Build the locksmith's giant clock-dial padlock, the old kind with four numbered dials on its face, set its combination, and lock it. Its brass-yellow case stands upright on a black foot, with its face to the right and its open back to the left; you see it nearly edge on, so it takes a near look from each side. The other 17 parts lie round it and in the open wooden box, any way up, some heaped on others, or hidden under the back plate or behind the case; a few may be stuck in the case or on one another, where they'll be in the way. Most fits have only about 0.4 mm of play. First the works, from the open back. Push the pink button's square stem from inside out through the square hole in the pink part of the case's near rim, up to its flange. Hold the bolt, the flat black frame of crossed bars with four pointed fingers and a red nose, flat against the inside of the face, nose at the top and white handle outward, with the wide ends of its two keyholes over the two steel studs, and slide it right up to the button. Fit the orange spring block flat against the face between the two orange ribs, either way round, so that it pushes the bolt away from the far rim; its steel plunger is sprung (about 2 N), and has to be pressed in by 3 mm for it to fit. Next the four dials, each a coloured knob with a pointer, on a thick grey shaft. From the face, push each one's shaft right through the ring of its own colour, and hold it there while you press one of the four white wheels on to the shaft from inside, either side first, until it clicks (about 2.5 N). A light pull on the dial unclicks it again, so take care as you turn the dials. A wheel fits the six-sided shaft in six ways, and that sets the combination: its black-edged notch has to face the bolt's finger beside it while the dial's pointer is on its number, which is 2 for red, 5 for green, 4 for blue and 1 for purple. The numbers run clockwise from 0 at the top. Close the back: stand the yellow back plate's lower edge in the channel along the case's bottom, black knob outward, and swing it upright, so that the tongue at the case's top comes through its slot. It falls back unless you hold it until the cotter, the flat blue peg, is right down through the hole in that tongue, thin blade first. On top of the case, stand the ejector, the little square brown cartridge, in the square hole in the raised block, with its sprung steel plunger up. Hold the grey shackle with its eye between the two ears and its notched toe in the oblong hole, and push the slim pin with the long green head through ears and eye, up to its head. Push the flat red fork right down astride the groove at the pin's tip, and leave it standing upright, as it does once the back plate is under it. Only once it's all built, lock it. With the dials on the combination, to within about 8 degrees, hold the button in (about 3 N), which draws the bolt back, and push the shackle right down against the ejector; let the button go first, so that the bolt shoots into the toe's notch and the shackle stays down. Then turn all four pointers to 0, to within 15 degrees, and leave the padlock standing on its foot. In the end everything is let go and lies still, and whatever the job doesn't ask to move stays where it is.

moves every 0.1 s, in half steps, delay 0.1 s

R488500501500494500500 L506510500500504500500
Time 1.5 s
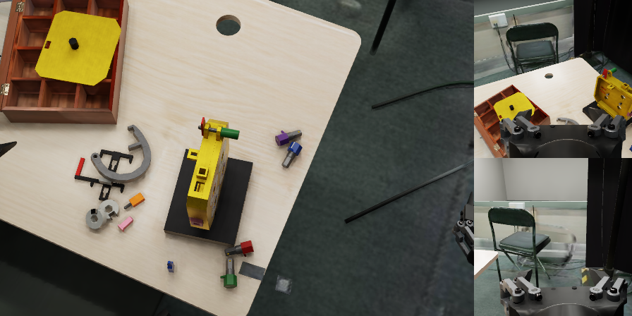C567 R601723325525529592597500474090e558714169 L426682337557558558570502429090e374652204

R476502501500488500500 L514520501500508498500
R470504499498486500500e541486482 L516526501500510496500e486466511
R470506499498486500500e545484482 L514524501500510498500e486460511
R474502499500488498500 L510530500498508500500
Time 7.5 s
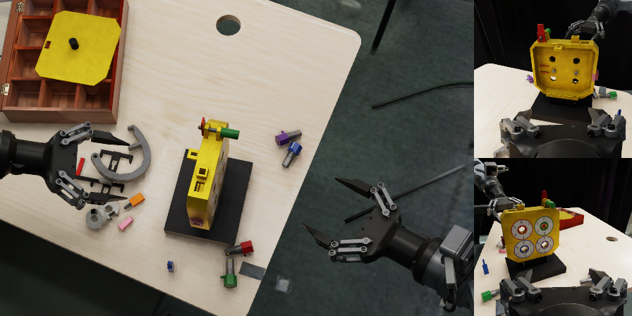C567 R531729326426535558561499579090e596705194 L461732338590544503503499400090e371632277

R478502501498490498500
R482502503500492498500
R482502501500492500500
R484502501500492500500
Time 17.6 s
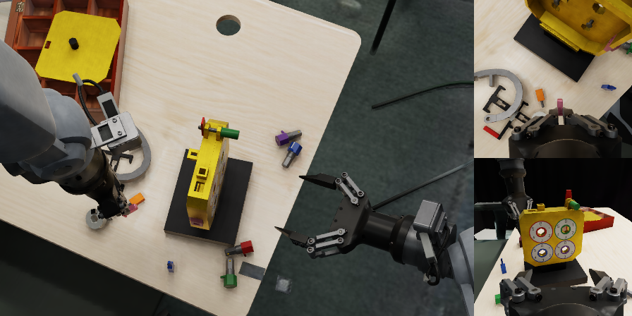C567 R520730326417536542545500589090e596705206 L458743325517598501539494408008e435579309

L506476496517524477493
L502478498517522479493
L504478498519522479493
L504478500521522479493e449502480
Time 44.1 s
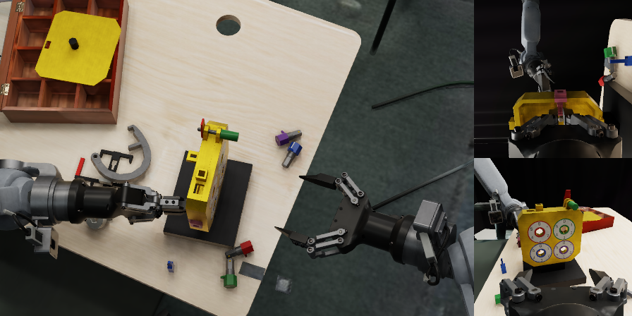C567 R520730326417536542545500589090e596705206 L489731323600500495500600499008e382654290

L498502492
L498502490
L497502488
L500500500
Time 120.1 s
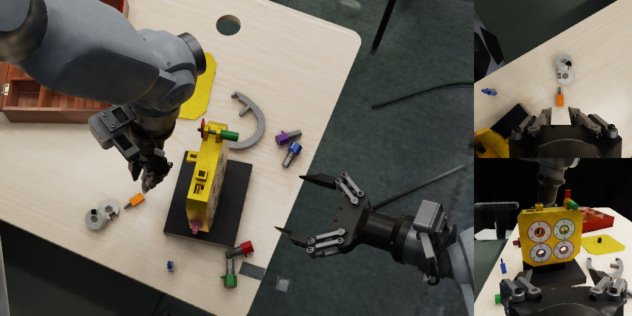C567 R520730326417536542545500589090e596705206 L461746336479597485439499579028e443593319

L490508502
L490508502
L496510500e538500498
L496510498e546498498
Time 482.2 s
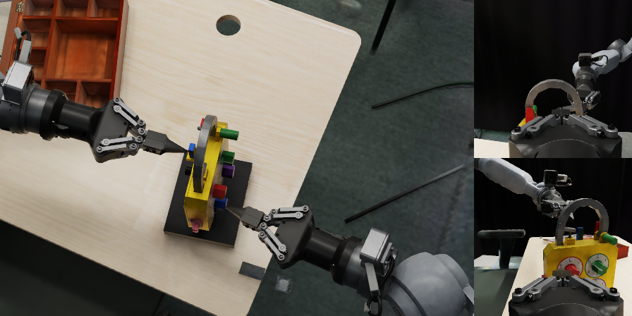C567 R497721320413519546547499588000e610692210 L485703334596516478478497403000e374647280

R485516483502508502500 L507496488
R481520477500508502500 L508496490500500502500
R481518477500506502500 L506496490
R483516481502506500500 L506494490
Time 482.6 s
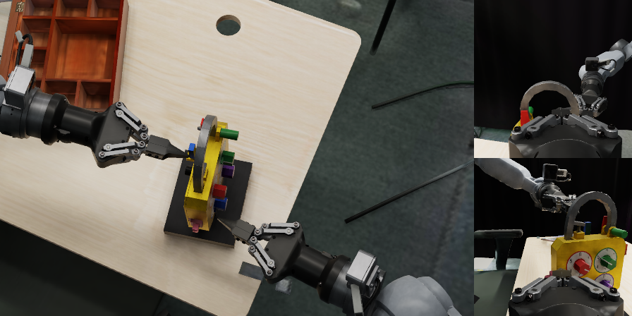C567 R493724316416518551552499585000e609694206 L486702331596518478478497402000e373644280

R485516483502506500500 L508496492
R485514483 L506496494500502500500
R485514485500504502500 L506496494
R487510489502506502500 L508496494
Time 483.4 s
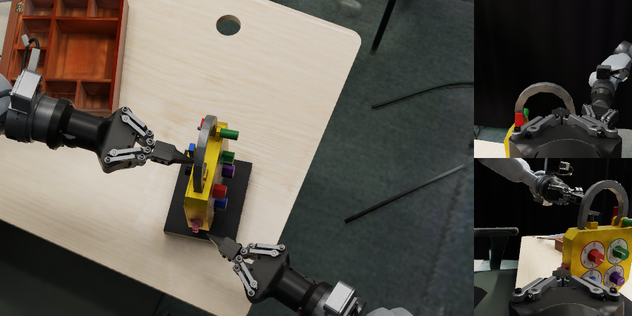C567 R489729312420516557557498582000e606697201 L488703330596519477478497403000e373644279

R490506494 L510494498
R490508492500502500500 L508496498
R492508494502504500500 L508496498
R490506492 L508496498
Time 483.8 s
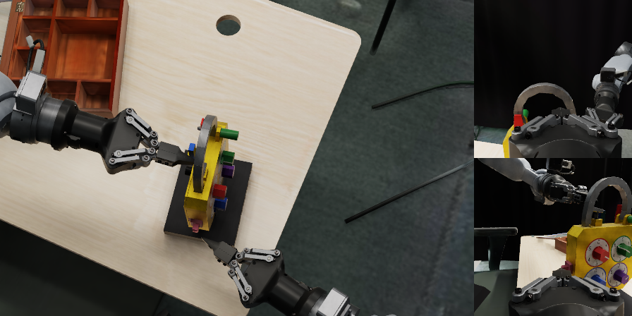C567 R488730311421516559559497581000e605698200 L490703329596519477478496403000e373645280

R490504492 L508496498
R492502498 L506496498
R490502502 L504496498
R490504502 L502496500
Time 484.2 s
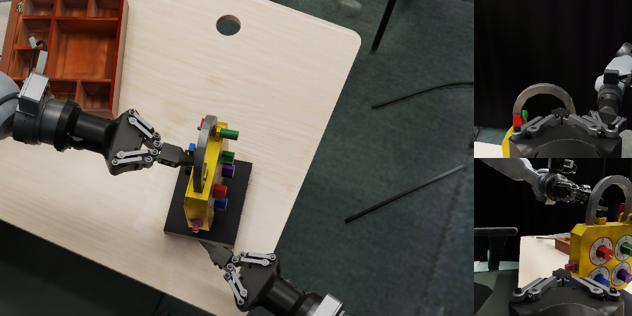C567 R487731310421515559560497580000e604699200 L491703329596519477478496403000e373645280

R490504502 L502494500
R490506504 L502496500
R490504504 L502496500
R496504502 L502496500
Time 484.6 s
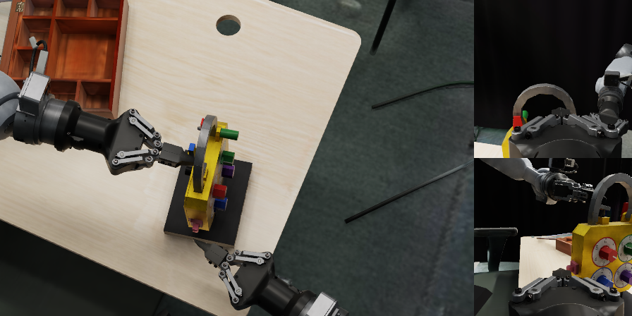C567 R485731311421515559560497580000e603700201 L491703329596519477478497403000e373645280

L502496500
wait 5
R500500506
R503500512500502500500
R504502510
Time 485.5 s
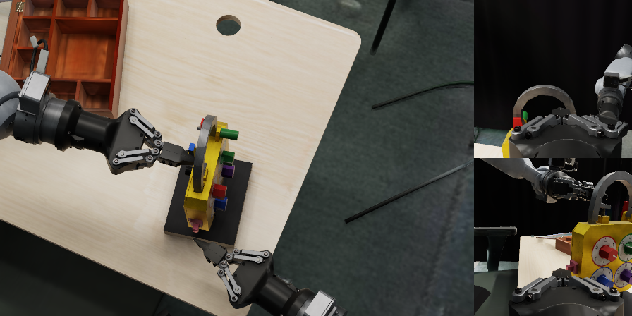C567 R485732312421515559560497580000e602700201 L491703329596519477477497403000e373645280

R502500506
R502500504
R502498502
R502498502
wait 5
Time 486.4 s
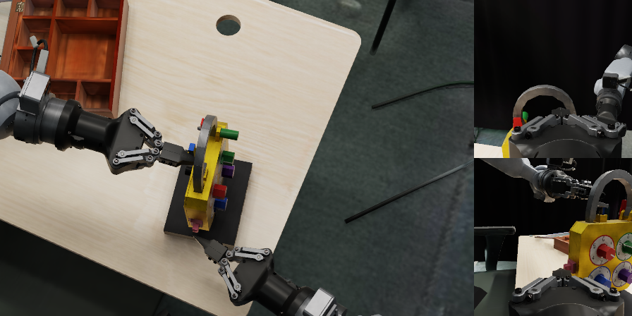C567 R485732313421516560560497580000e602700202 L491703329596518477477497403000e373645280

R500498504
R500498506
R502500508
R502502506
R502502508
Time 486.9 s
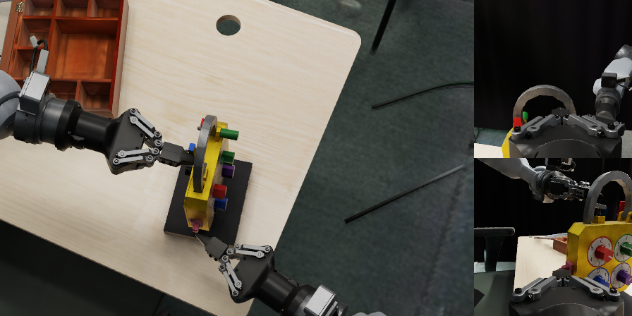C567 R485732314421515560560497580000e602700202 L491703329596518477477497403000e373645280

R500500508
R502500510
R504500510
R505500512
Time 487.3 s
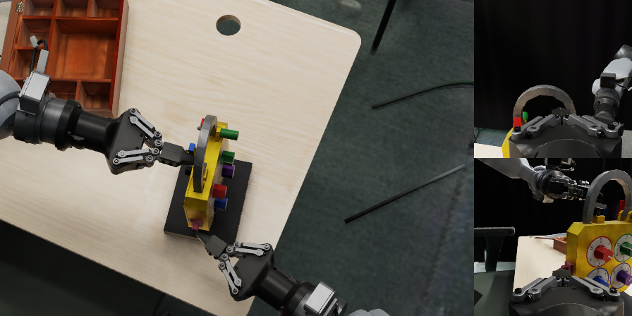C567 R485732315421515559560497580000e602701203 L491703329596518477477497403000e373645280

R505500512
R504500510
R504500508
R504500506
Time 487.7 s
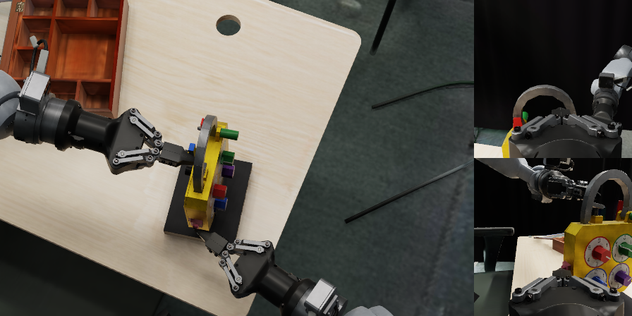C567 R485732315421515559560497580000e601701204 L491703329596518477477497403000e373645280

R504500506
R504500504
R502500504
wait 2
L500504498
L498508498
L498512498
L498514498
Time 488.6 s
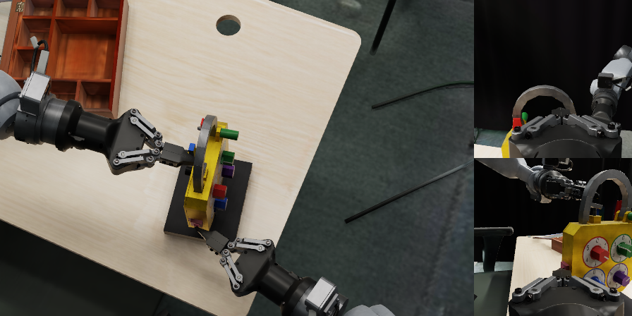C567 R485732316421515560560497580000e601701204 L491703329596518477477497403000e373646280

L498514500500500502500
L498512500
L498512500
L496514500
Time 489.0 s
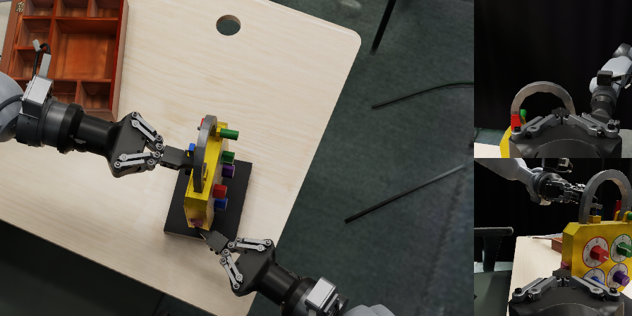C567 R485732316421515560560497580000e601701204 L491704328595518477477497403000e374647280

L496514500
L496514500
L496516500
L496514500
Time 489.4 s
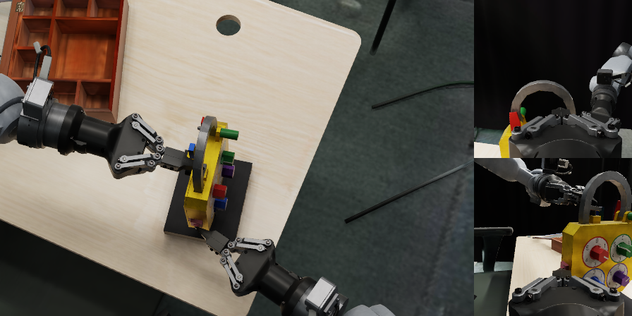C567 R485732316421515560560497580000e601701204 L491705328595518477477497403000e374647280

L496516500
L496516500
L496516500
L496514500
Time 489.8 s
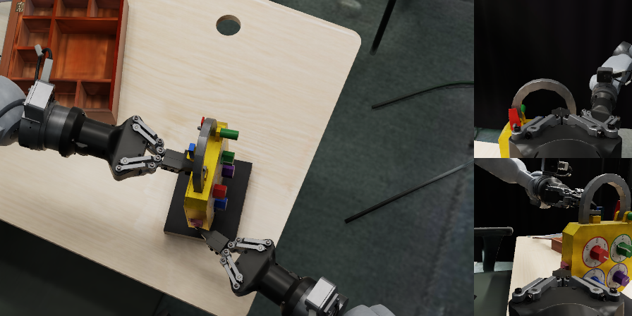C567 R485732316421515560560497580000e601701204 L491707328596518477477498403000e374648280

L496514500
L496512500
L496510500
L496510500
L496510500
L496510500
L496510498
L496510498
L496510500
R500500494 L496512500
R500500490 L496514498
R497500484 L496512498
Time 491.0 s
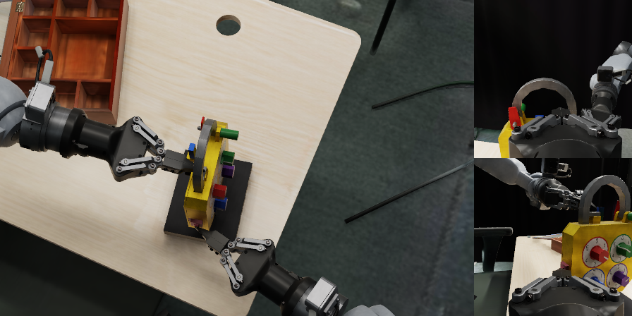C567 R486732316422515560560497580000e601701204 L491707328596518477477498403000e374649280

R495502482 L496512498
R493502478 L496512498
R491502476 L496512498
R489502476 L496512498
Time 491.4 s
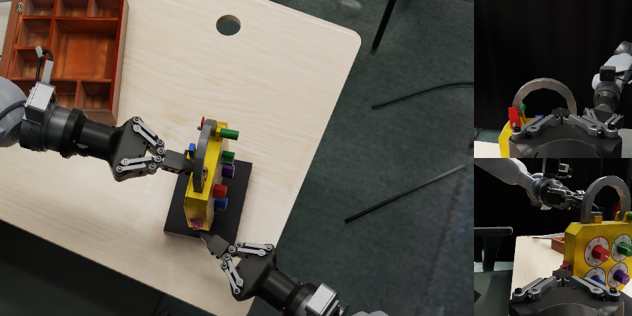C567 R486732314422515561561497579000e602700202 L491707328596518477477498403000e374649280

R489500478 L496512498
R489500476 L496512498
R491502480 L496512498
R491502484 L496512498
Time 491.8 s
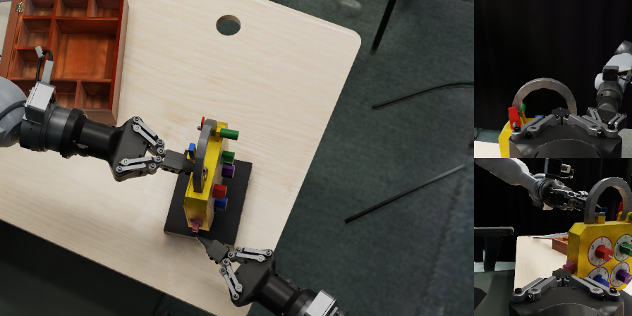C567 R486731312422515561561497579000e602700201 L491707328596518477477498403000e374649280

R491502488 L496508500
R491502488 L496506500
R491502488 L496506500
R491502488 L496502500
R491502486 L496498500
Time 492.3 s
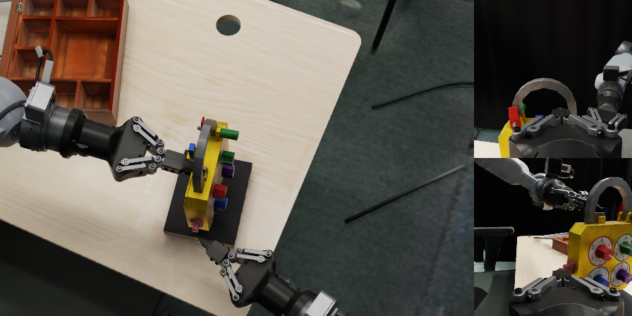C567 R486731312422515561561497579000e602700200 L491707328596518477477498403000e374649280

R492502490
R496502494 L500496502
R496500494 L500492502
R496500494 L500490502
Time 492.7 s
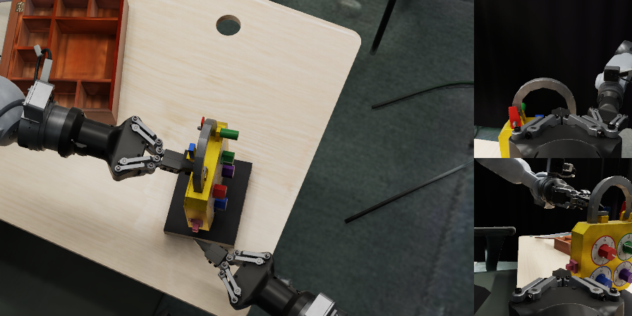C567 R485732311422515560561497579000e602700200 L491707328595519477477497403000e374648280

R496500496 L500488504
R496500496 L502486504
R496502496 L500486502
R496502494 L500490502
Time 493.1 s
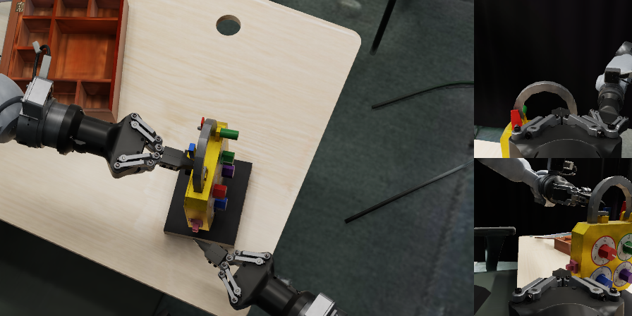C567 R485732311422515560561497579000e602700200 L491706329595519477477497403000e374647280

R496500494 L500494502
R496500496 L502496500
R496500496
R498500496
R498500496
R496500496
R496500496
R496500496
R498500496
R498500496
R498500496
R498500496
R498500496
hold
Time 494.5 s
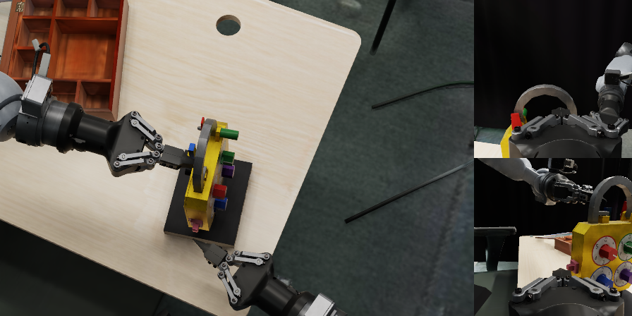C567 R485732311422515560560497580000e602700200 L491705329595519477477497403000e374646280

hold
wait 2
R510500498 L488498503
R522500495 L476496507
R528500497 L468498507
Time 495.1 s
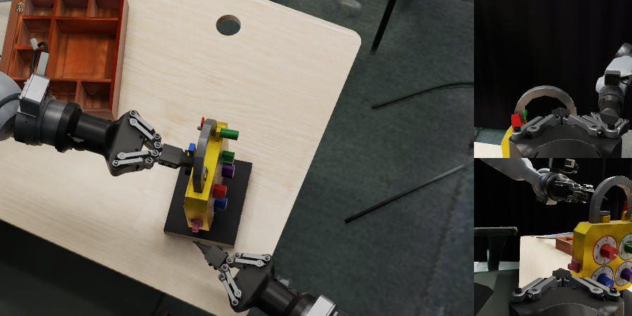C567 R486732310421515560560497580000e603699199 L489703329595519477477497403000e373645280

R522498499 L476500505
R516500503 L478506507
R514502507500500498500 L474510509
R517504511 L470512511
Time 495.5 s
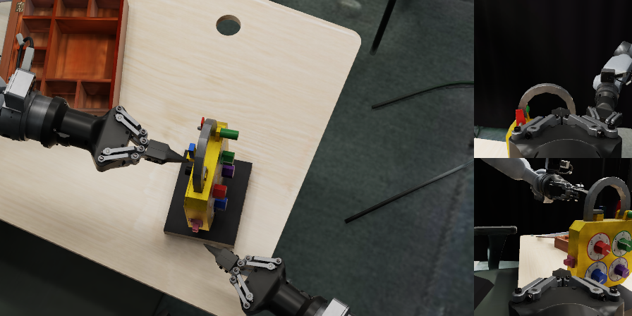C567 R489732309421516559560497580000e605698198 L485703330595519477477497403000e373644279

R519502511500500496500 L472512509
R517506513498498494500 L474516509
R515508519498498492500 L474518509
R515506523500498494500 L474520511
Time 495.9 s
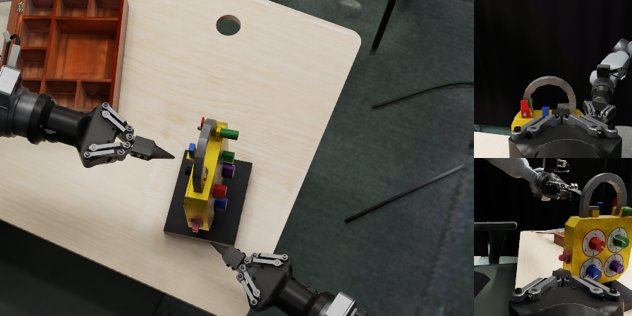C567 R492733311421519558559496581000e606697199 L480705333595519477477497403000e373645279

R513506521500498494500 L474522511
R515508523500498492500 L474520511
R513506521500498494500 L474520511
R513506521500498494500 L474520511
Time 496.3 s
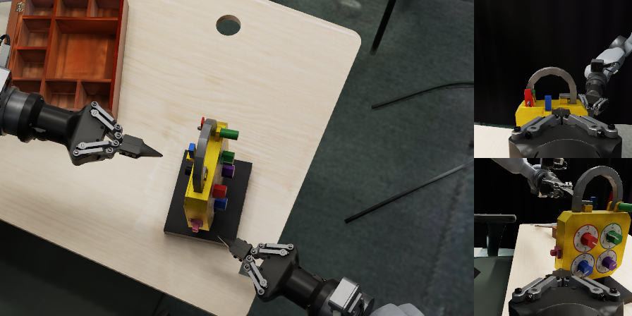C567 R494735314421523556557494582000e607696203 L475709335595519477477497403000e374647280

R509504516 L484514507
R511504520500498494533 L484512507500500502540
R511508524500498492533 L482512507500500502540
R513508527500498492527 L480516509500500502533
